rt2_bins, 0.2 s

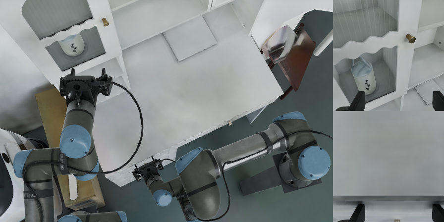R 249 151 -45, 70 13 -70, 18 -98 0, 87. L 436 227 849, 82 -21 -53, -26 -97 0, 88. Camera -47 116 2037, 24 -7 -97, -27 -96 0

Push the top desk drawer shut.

0 128 128 128 128 128 128 0 128 128 128 128 128 128 1
